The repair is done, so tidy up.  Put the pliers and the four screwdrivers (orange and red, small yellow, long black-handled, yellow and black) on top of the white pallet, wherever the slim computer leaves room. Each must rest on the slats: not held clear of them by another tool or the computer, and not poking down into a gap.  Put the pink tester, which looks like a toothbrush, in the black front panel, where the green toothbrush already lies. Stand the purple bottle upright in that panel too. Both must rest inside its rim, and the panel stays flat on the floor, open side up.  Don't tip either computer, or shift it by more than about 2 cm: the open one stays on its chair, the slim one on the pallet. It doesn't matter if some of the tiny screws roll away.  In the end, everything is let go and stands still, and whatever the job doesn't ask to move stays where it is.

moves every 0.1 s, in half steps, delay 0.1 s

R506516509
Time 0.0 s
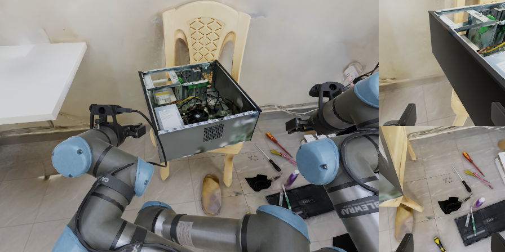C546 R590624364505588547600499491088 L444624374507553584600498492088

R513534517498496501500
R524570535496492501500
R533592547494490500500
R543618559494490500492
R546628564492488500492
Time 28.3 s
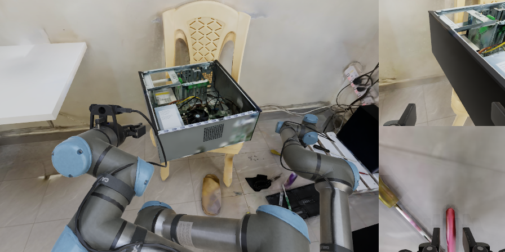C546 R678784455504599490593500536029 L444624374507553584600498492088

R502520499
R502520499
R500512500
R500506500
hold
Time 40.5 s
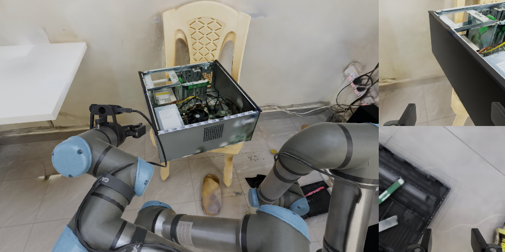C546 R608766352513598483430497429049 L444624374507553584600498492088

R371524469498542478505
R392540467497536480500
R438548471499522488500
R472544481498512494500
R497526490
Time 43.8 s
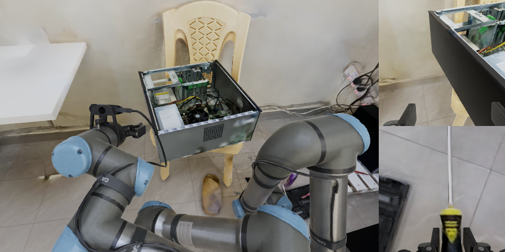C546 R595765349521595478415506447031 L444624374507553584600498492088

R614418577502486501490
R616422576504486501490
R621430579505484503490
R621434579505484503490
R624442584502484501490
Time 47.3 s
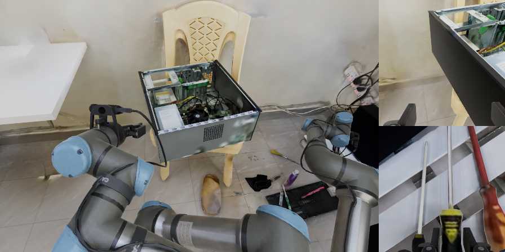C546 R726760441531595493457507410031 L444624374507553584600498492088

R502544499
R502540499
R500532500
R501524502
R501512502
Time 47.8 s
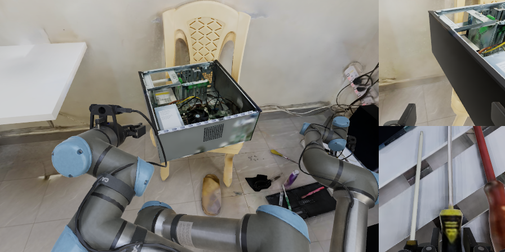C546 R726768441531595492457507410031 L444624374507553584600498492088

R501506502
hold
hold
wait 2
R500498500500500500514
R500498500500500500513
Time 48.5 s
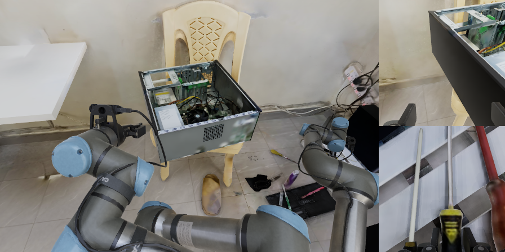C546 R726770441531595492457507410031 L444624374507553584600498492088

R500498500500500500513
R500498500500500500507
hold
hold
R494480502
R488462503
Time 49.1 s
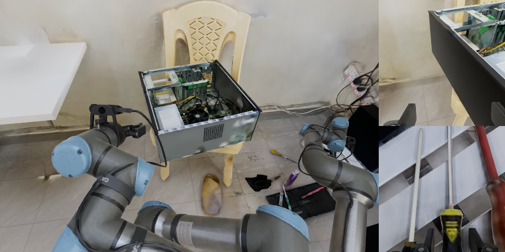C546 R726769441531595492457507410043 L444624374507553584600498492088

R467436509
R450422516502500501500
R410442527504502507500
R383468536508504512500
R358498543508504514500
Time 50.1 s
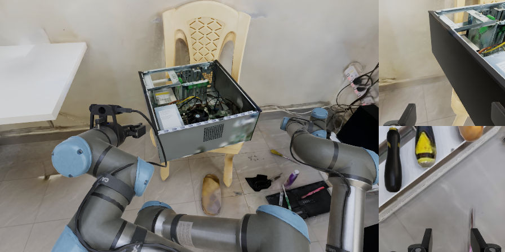C546 R682761453517599499451507413048 L444624374507553584600498492088

R350520543509506516500
R352524544509504516500
R378544539508504512500
R403560532506504509500
R448566520504502505500
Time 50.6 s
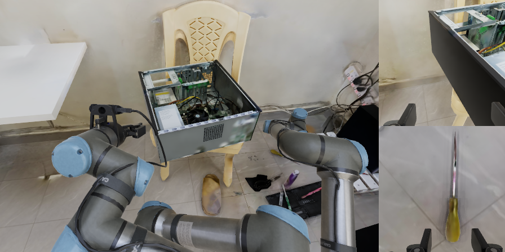C546 R651767462506600505448507415050 L444624374507553584600498492088

R472558510
R495532504
R496514501
R498504501
hold
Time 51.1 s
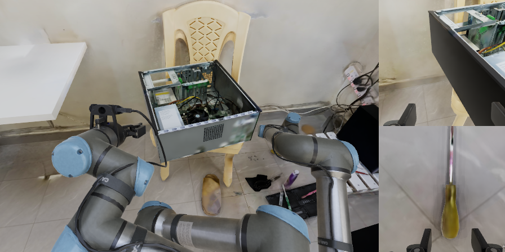C546 R646776464504600506447507415050 L444624374507553584600498492088

hold
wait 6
R498514501500502500500
R498528501
R501544502
R501550502
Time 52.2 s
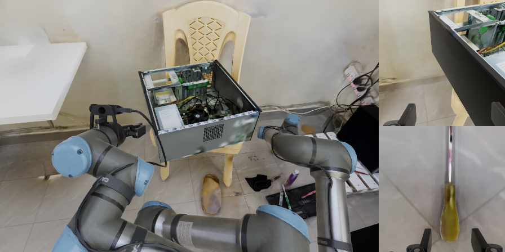C546 R646779464504600506446507416050 L444624374507553584600498492088

R502544501
R502534499
R502522501
R502522501
R501510502500502500460
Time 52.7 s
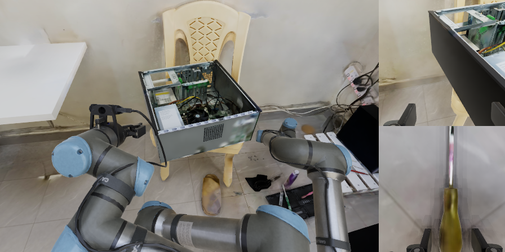C546 R646787465504600506446507416050 L444624374507553584600498492088

R500500500500502500460
R500494500500502500460
R502494499500500500467
R502492501500500500471
R501492502500500500472
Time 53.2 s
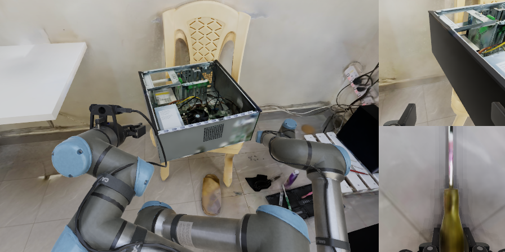C546 R646789464504600506446507416029 L444624374507553584600498492088

R501492502500500500472
R501492502
R501492502
R501492502
R501494502
R501494502
R501494502
R501496502
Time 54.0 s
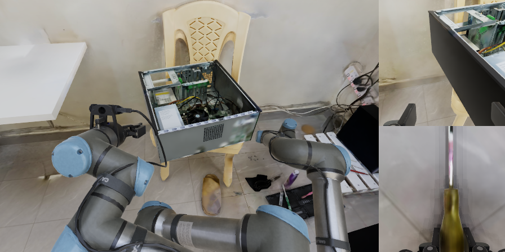C546 R646788464504600506446507416029 L444624374507553584600498492088

R501496502
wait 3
R501480502
R500464500
R505426495
R511404489499498498490
R540386462496492495490
R566390437495486491490
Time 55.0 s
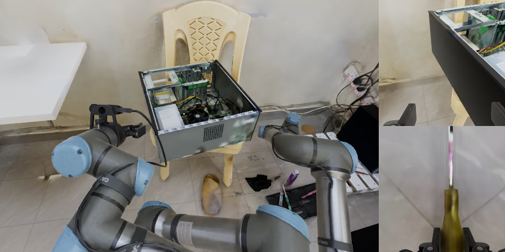C546 R647775463504600506446507416029 L444624374507553584600498492088

R594406410494480491490
R605418405496478493490
R617440404496478495490
R621450405497480497490
R629466409498480501490
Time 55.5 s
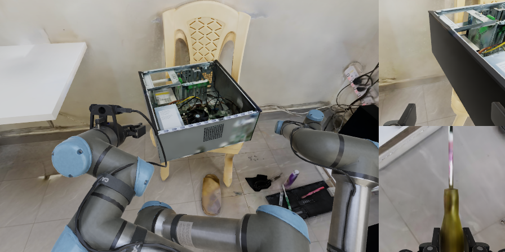C546 R669756444509600503460506408029 L444624374507553584600498492088

R633474410499480502490
R636484413502478506490
R637488415502480506490
R639496417504480507490
R638512413502480506490
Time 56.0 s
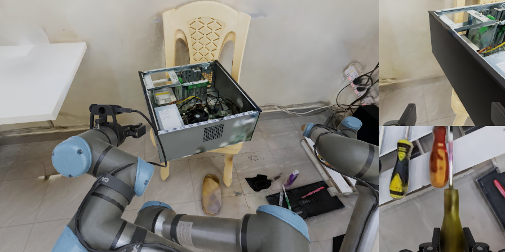C546 R699750425506600505475506403029 L444624374507553584600498492088

R620536424502482506490
R603554435502484506490
R560564461501492504490
R532558479
R503538495
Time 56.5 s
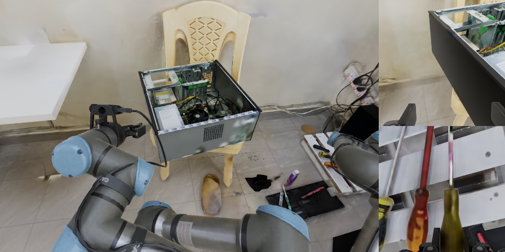C546 R722757411501600507486507401029 L444624374507553584600498492088

R501520498
R499508496
R499506496
R499506496
R501506498
R501506498
R501506498
R499506498
R499506498
R499504498
hold
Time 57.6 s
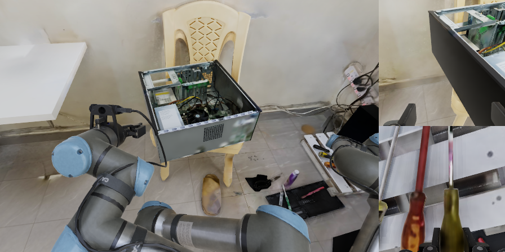C546 R722761411501600507486507401029 L444624374507553584600498492087

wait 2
R500518500
R498534501
R498544501
R500542500
R500532500
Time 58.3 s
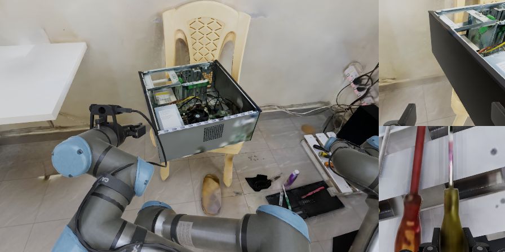C546 R722766410501600507486507401029 L444624374507553584600498492087

R501524502
R501512502
R501506502
hold
hold
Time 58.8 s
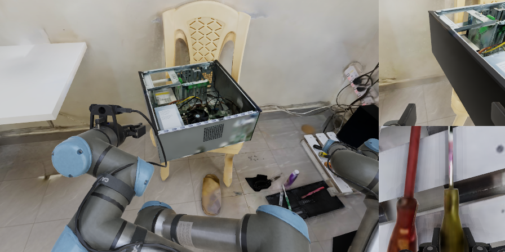C546 R722771410501600507486507401029 L444624374507553584600498492087

hold
R501498502500498500514
R501498502500498500513
R500500500500500500513
R498502499500500500507
hold
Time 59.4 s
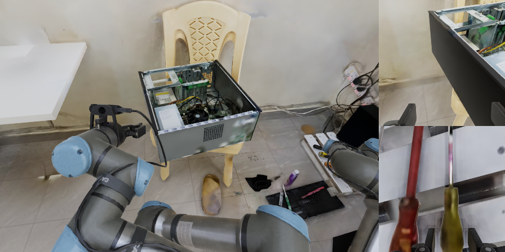C546 R722770411501600507487507401042 L444624374507553584600498492087

hold
hold
hold
R500480500
R499462498
R488430495500498500500
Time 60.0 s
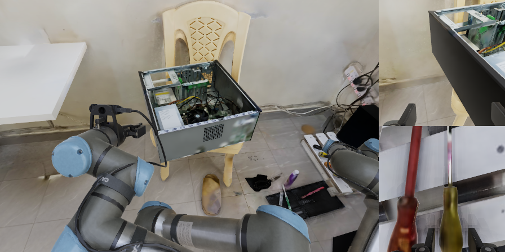C546 R722769410501600507487507401042 L444624374507553584600498492087

R479412493500494500500
R439412490498482501505
R406424488498470499505
R370442486498462499510
R362448488497458497506
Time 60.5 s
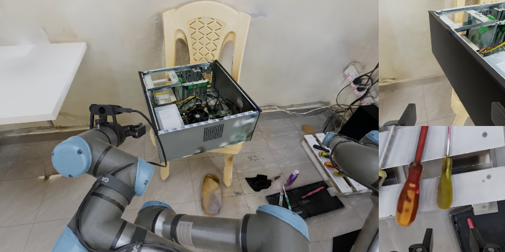C546 R709753408500600505500505400046 L444624374507553584600498492087

R358454487496458499510
R358456487495456497506
R358454487498458499510
R356456487498456499505
R358460487498458501510
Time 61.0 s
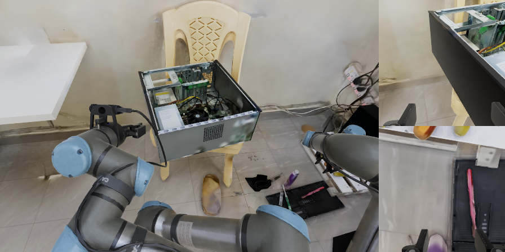C546 R677744405500600502533502405059 L444624374507553584600498492087

R358468487496456499506
R381496489498464499508
R405522493498470499500
R449542495500486500500
R474542497498492501500
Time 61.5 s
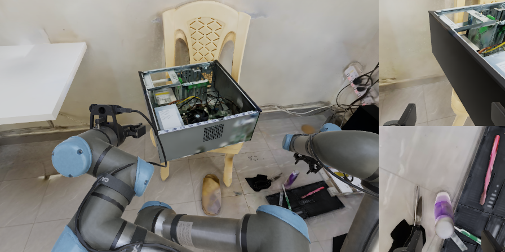C546 R650742402500600500558500418070 L444624374507553584600498492087

R496528499
R498514499
hold
hold
hold
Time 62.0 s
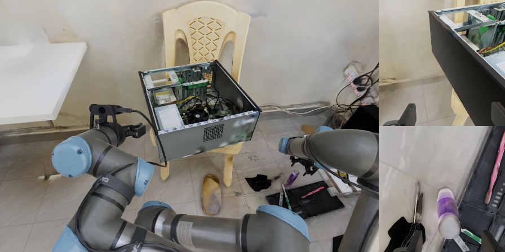C546 R648746402500600500559500420070 L444624374507553584600498492087

R500516500
R501530502
R501548502
R501556502
R501560502
R501558502
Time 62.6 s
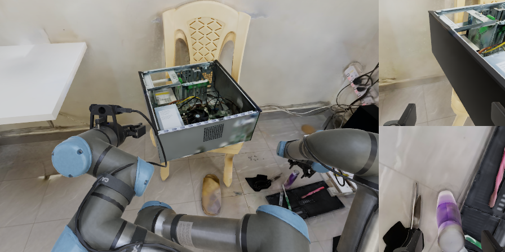C546 R648755402500600499559499420070 L444624374507553584600498492087

R501546502
R501534502
R500524500
R500522500
R500512500502500499460
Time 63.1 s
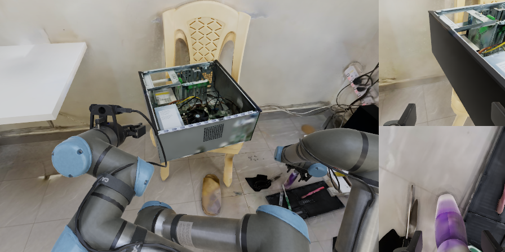C546 R648763402500600499559500420070 L444624374507553584600498492087

R500500500500500500460
R500494500500500500460
R501494502500500500460
R501496504502500499461
R501496504502500499462
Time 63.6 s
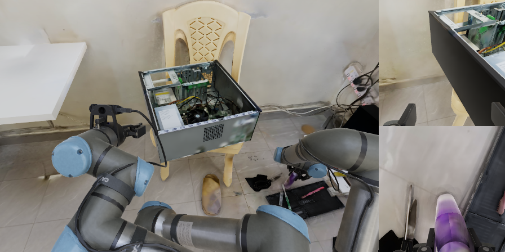C546 R648765402500600499559500420038 L444624374507553584600498492087

R501496502500500500462
hold
hold
R501496502
R501496502
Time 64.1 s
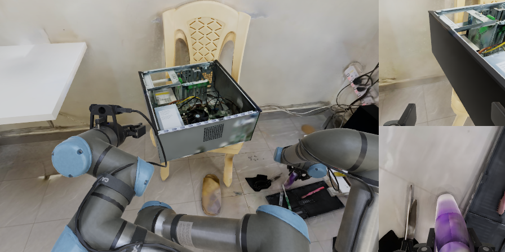C546 R648764402500600499559499420038 L444624374507553584600498492087

R501496502
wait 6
R500484500
R500466500
R503430497
R506410492
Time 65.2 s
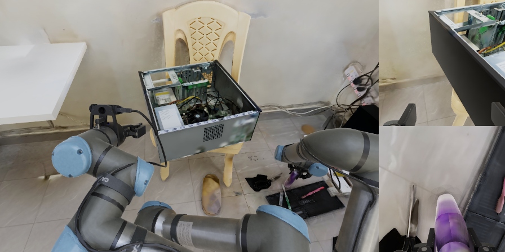C546 R649760403500600500559500420038 L444624374507553584600498492087

R533416470
R558438447
R593468417
R610480402
R622494392
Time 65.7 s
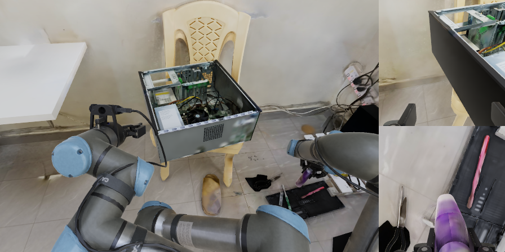C546 R660745393500600500559500420038 L444624374507553584600498492087

R620496393
R597522414
R577548433
R538564465
R519558480
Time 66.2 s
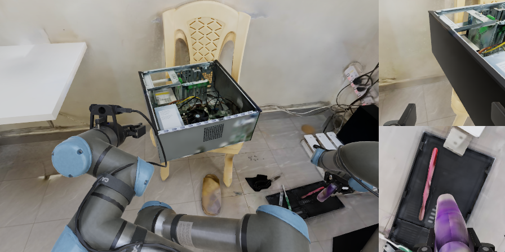C546 R682749373500600500559500420038 L444624374507553584600498492087

R501536496
R501520496
R499506496
R499506496
R499506496
R499504498
R499504498
R499504498
R499504498
R499504498
R499504498
R499504498
hold
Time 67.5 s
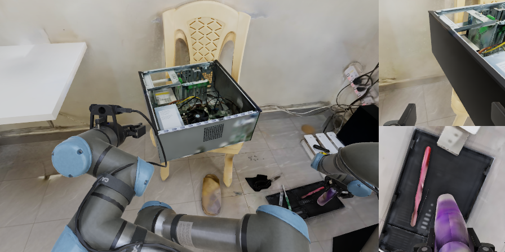C546 R684755372500600500559500420038 L444624374507553584600498492087

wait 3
R496514499
R491526498500502500490
R491534498
R494530500
R498526501
